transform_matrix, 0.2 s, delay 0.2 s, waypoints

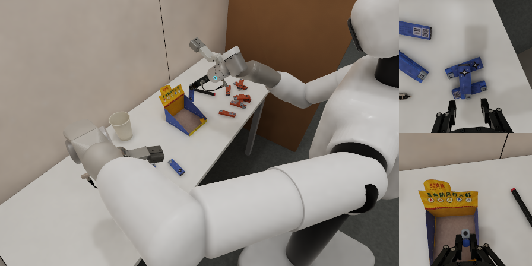R 587 -44 184, 71 2 -70, -2 -100 -5, 12. L 449 434 110, 1 -5 -100, -93 37 -3, 39. Camera 64 535 750, 44 -51 -74, -77 -64 -1
right matrix: 0.700 -0.021 0.713 0.587 -0.053 -0.998 0.023 -0.044 0.712 -0.054 -0.700 0.184; gripper: 0.012
left matrix: -0.372 -0.928 0.006 0.449 -0.927 0.371 -0.053 0.434 0.047 -0.025 -0.999 0.110; gripper: 0.039

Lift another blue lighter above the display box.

right matrix: 0.734 -0.017 0.678 0.592 -0.020 -1.000 -0.004 -0.047 0.678 -0.010 -0.735 0.176; gripper: 0.000
left matrix: -0.364 -0.931 0.003 0.445 -0.931 0.364 -0.009 0.438 0.007 -0.006 -1.000 0.096; gripper: 0.040
